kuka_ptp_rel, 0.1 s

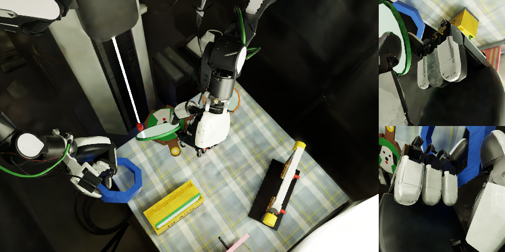R joints -43 -22 43 -105 47 -62, 326 -286 98, 36 -39 -85, 23 -85 48, 17, tips 45 93 66, 46 50 71, 24 75 6, 38 73 -9, 50 73 -26. L joints -3 -74 58 10 58 -8, 327 -59 176, -51 -78 -36, 75 -20 -63, 4, tips 39 -87 68, 39 -55 70, 23 -73 11, 38 -72 -3, 48 -73 -18. Camera 631 -245 924, -34 26 -90, 61 79 0

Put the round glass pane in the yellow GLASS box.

R: GRIP(0.0)
L: PTP_REL {A1 0.13, A2 -4.87, A3 2.44, A4 7.03, A5 2.96, A6 -1.67}
L: GRIP(0.0)
